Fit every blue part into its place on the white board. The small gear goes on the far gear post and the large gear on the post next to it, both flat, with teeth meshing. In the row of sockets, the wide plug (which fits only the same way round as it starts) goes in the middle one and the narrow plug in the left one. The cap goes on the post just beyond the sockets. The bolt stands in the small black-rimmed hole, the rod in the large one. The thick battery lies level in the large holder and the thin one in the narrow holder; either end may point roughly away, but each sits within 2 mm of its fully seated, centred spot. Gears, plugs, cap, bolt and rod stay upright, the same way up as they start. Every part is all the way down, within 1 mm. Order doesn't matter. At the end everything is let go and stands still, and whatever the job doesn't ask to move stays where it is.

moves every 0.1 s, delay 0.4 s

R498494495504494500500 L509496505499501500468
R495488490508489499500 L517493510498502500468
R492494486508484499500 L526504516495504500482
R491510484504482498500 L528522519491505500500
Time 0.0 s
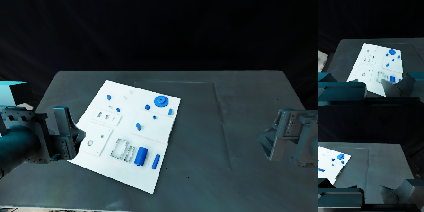C559 R566583277500567574600502499073 L444579278503565576600501495074

R491524488498483498500 L523531516490504501500
R490530489497483498500 L523533515489504502500
R489527489499482498500 L525530516490504502500
R489524488500483499500 L524528516491503502500
R488523488500483499500 L525532514491504501500
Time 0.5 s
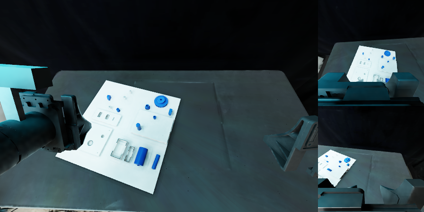C559 R564576275490556582599501511073 L453578283509567574599500488042

R488524488500483499500 L527533514490505501500
R489525488499484499500 L527532514491506501500
R487531488498484500500 L527535513489507502500
R485537489496483501500 L526538511489508503500
R486538489494485501500 L523535509490508504500
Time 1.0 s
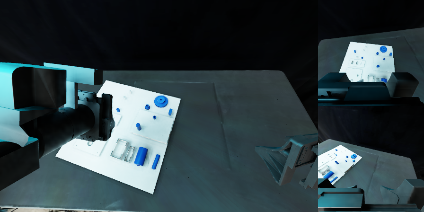C559 R561580272476554581596499530073 L463588289513575565598500480041

R489533490495487501500 L516537504490506503500
R492528492497489501500 L509534502491505503500
R494528492497491501500 L505532502492503503500
R495526492496492501500 L505529502493503502500
R496524492496493500500 L505525502494503502500
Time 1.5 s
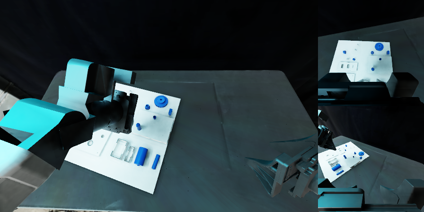C559 R556587269461552576589499546073 L473599295516581556596500473041

R497522493497494500500 L505522501495503501500
R498521493496496500500 L504520500496503501500
R499520493496498500500 L504520499496503501500
R500518494496498500500 L504522497496503501500
R500518494496499500500 L503526496495503501500
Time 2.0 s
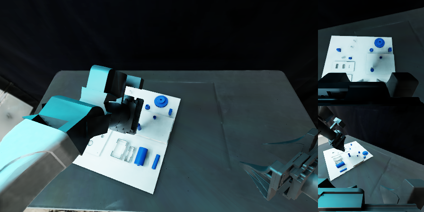C559 R554590268454551573584499554073 L474608295514585550596500472041

R500517494496499500500 L502526494494503502500
R501518494496499500500 L501527490493503502500
R501518494496499500500 L501527489492503502500
R501518494496499500500 L501526489493503502500
R501517494496499500500 L501526489493503502500
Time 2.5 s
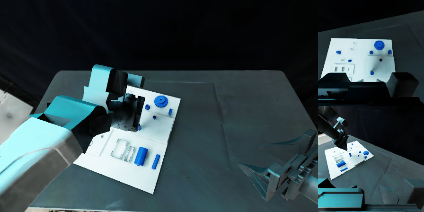C559 R553590268453551572583499555073 L475608298516583553596500472041

R501517494496499500500 L501526489492503503500
R500513495496499500500 L500526488492503503500
R500511496497499500500 L500526488492503503500
R500511496497499500500 L500525488492503502500
R500511496497499500500 L500525488492503502500
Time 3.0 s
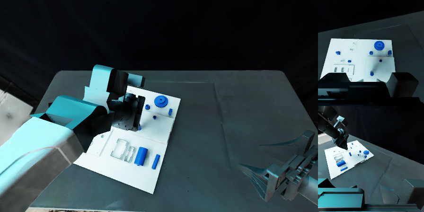C559 R553592268453551572583499555073 L475608299516583553596500472041

R500511496497499500500 L500525488492503502500
R500511496497499500500 L500525488492503503500
R500510497 L499525489493503503500
R500507498 L499523489493502502500
R500505499 L499519490494502502500
R500504499 L500517491495502502500
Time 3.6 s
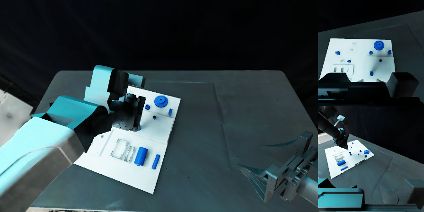C559 R553593267452552571583500556073 L475608298516584553596500471041

R501504499 L500518491495502502500
R501504499 L500518491495502502500
R500504499 L500517491495502502500
R500504499 L500517492495502502500
R500504499 L500517492495501502500
R500504499 L500516492495501501500
